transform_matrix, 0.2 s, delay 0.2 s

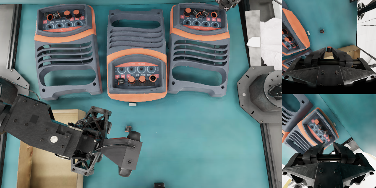R 269 -288 154, 10 10 -99, 74 -68 1, 31. L -141 93 135, -1 -6 -100, -96 28 -1, 20. Camera -128 -12 675, 20 -2 -98, -2 -100 1
right matrix: 0.671 0.736 0.096 0.269 0.729 -0.677 0.097 -0.288 0.136 0.005 -0.991 0.154; gripper: 0.031
left matrix: -0.279 -0.960 -0.011 -0.141 -0.958 0.279 -0.064 0.093 0.064 -0.008 -0.998 0.135; gripper: 0.020

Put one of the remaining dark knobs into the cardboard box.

right matrix: 0.674 0.731 0.107 0.271 0.724 -0.682 0.102 -0.287 0.148 0.009 -0.989 0.158
left matrix: -0.322 -0.947 -0.010 -0.157 -0.945 0.322 -0.058 0.148 0.059 -0.010 -0.998 0.144; gripper: 0.005
